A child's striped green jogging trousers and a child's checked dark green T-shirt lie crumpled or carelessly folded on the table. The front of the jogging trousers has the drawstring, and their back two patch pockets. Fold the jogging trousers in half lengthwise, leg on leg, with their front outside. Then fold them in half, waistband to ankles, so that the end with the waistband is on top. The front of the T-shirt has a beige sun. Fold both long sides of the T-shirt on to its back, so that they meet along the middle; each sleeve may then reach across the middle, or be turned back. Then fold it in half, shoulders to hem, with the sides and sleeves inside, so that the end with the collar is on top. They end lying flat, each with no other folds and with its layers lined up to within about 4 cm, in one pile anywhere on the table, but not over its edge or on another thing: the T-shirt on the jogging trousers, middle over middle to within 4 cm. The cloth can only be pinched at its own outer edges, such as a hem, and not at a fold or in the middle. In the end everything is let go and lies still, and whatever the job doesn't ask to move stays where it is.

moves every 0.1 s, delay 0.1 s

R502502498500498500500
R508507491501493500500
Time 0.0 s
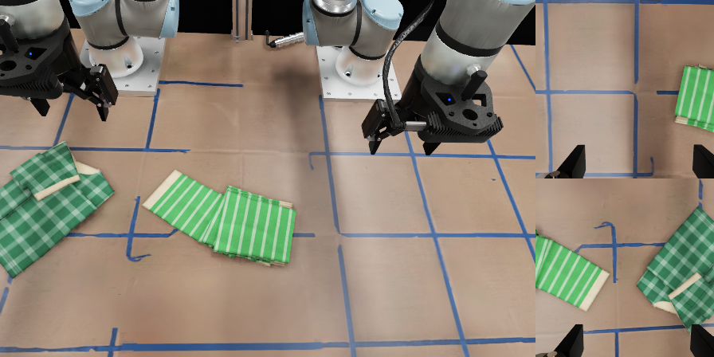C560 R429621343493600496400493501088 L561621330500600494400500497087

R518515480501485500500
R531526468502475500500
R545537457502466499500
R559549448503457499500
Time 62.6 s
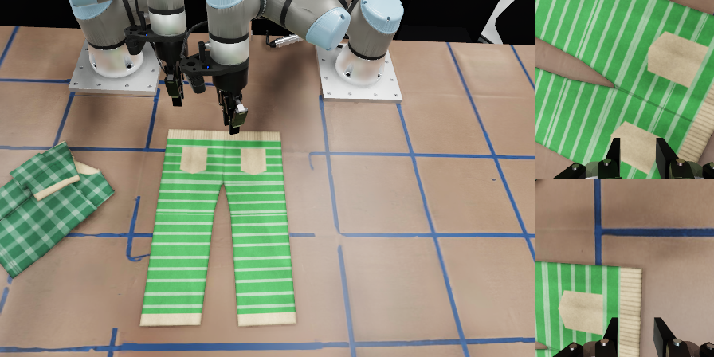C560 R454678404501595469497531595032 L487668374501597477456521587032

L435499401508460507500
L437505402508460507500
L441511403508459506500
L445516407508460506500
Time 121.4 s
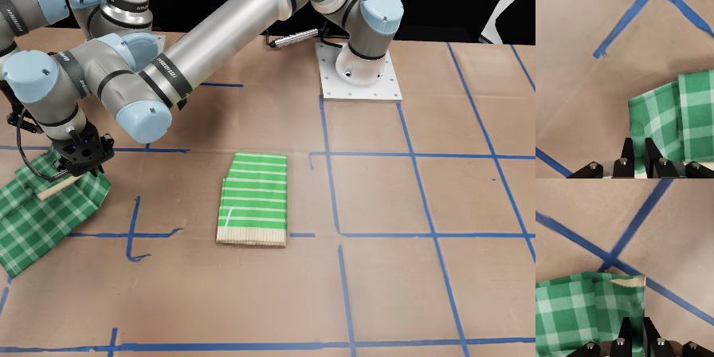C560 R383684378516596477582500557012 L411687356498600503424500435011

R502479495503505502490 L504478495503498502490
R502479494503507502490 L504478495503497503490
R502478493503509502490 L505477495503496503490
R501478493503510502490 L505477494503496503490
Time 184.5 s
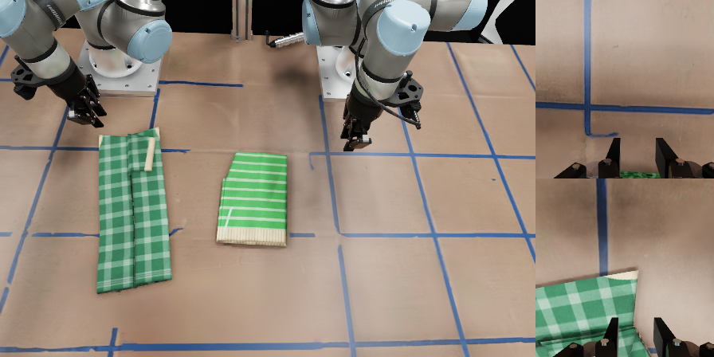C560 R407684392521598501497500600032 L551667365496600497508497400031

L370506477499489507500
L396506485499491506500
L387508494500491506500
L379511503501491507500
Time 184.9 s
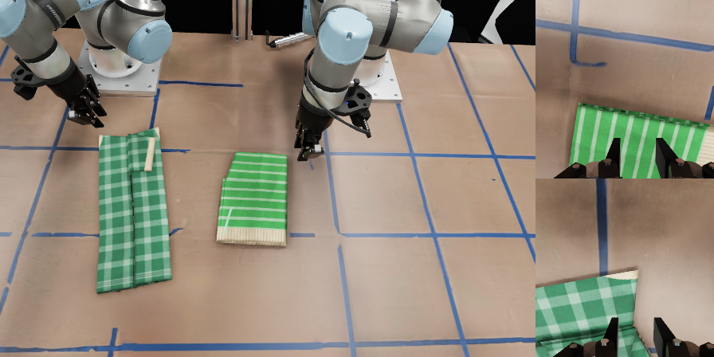C560 R407684392521598501497500600032 L523668360491599495517497402031

L363515513502490508500
L389513514502492506500
L382515524503491506500
L378518535504491506500
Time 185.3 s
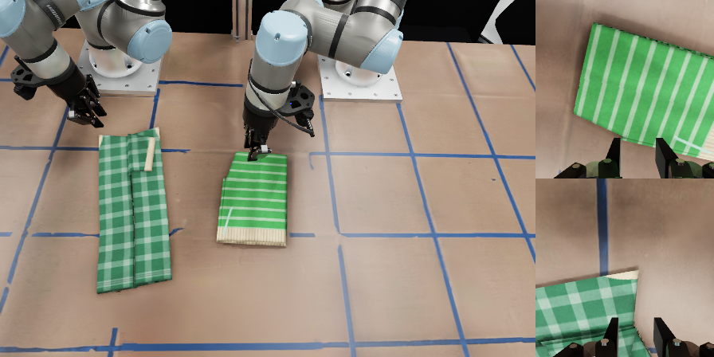C560 R407684391521598501497500600032 L495671362486599496524500403031

L403515531504493505500
L396518541504493506500
L394520550505493506500
L389523560506492506500
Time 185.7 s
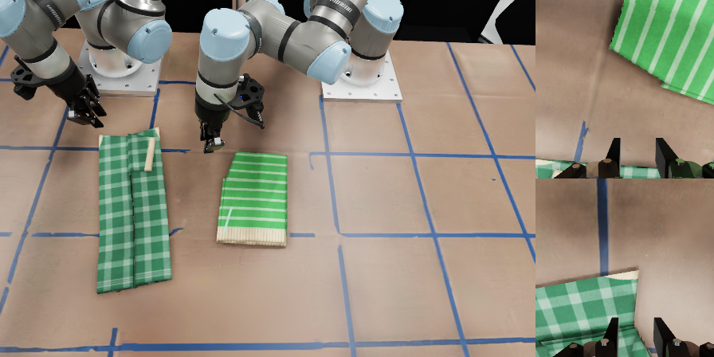C560 R407684391521598501497500600032 L469675370482598498531504405031

L412518550505494504500
L416519555505494504500
L424518555505495503500
L429518556505495503500
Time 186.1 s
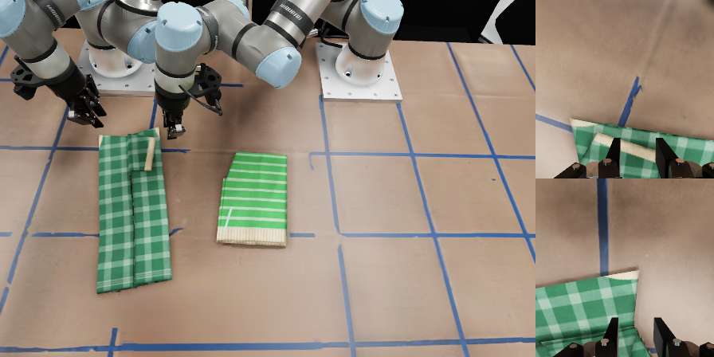C560 R407684391521598501497500600032 L449679382478598501535509407031

L439516551504496503500
L454513540503497502500
L469509527502498501500
L482505516
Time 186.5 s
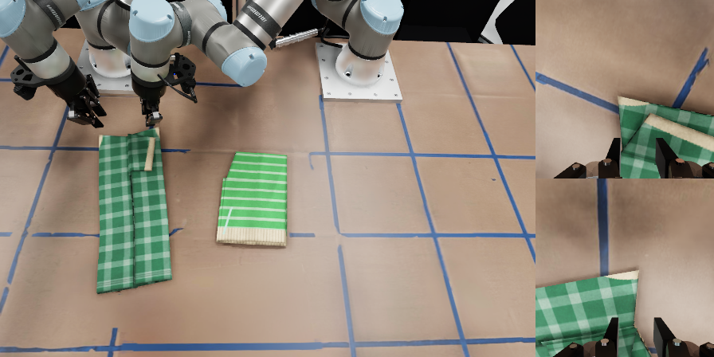C560 R407684391521598501497500600032 L435683394476597504538513408031

L490503509
L495501504
L497500502
L498500501
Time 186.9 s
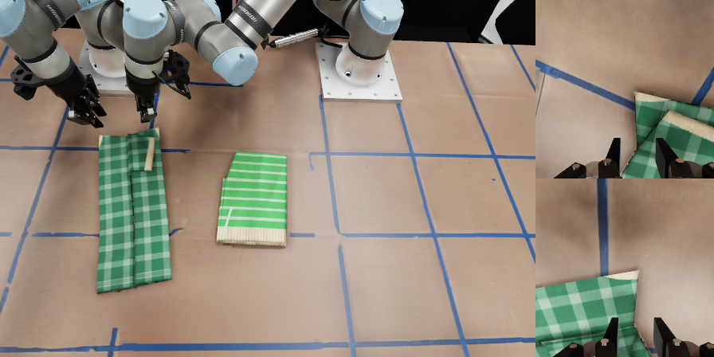C560 R407684391521598501497500600032 L432684397476597504539514409031

hold
hold
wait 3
R500506500500501500492 L501506501500499500492
R500512499500502500492 L502512501500498500492
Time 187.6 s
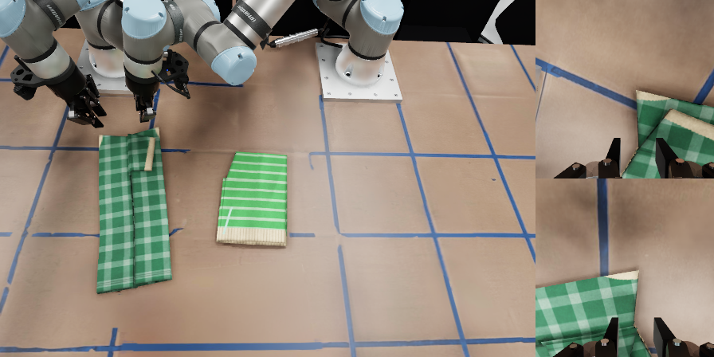C560 R407684391521598501497500600032 L431684397476597504539514409031

R500518499500503500492 L502518502500497500492
R500522499500504500490 L503522503500497500490
R500524499500504500500 L503524504500496500500
R500521500500504499500 L503521503500497500500
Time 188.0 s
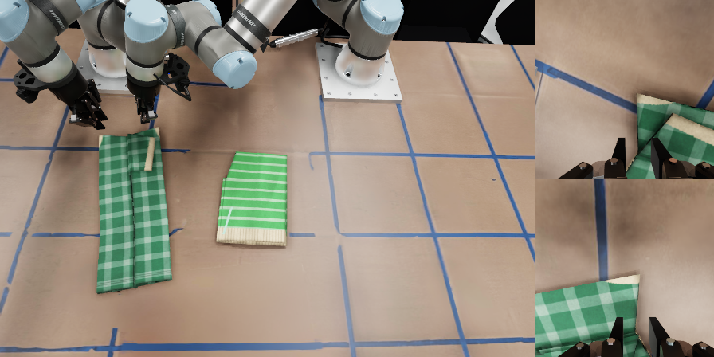C560 R407688391520598500500500600024 L431688397475597504541514410023

R500521500500503499500 L503522503
R500521500 L503521502
R500521500 L502521501
R500520500 L502521501
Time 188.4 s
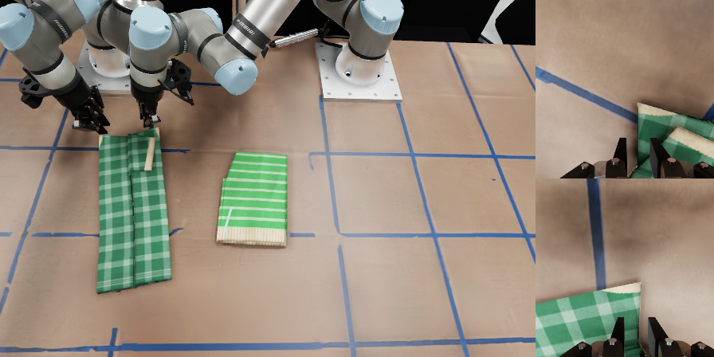C560 R407693391521598500502500600022 L431693398475597503542514411021

R500519500 L502519501
R500515500 L502516501
R501513500 L501514500
R501512500 L501513500
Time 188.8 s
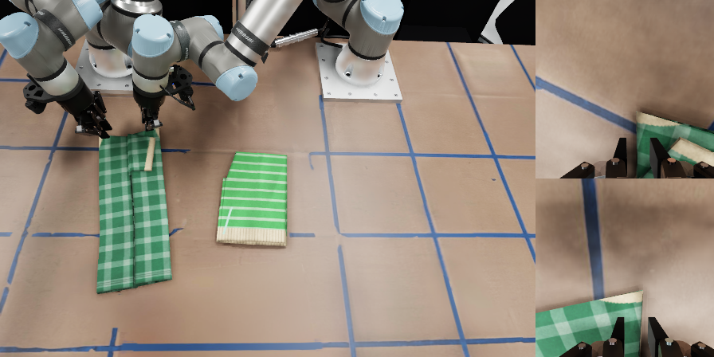C560 R406697391521598500502500600022 L432697398475597503543514411021

R501509500 L501510500
R501506500500500500478 L501507500500500500478
R500504500500500500478 L502505500500500500478
R500502500500500500478 L502503501500500499478
